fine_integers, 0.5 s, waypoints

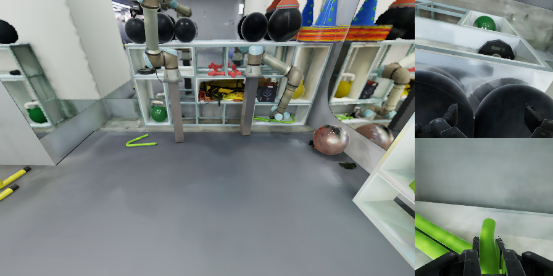R 196 -790 46, 87 -4 -50, -4 -100 0, 24. L 373 590 1046, 49 0 -87, 1 100 1, 88. Camera -1538 341 971, 83 -15 -54, -18 -98 -1
19619,-78950,4627,27012,-559,15609,2380,37291,59013,104593,154,26263,101,8754

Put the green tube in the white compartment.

19733,-78972,4345,27009,-548,15594,17,37290,59011,104596,154,26262,101,8760
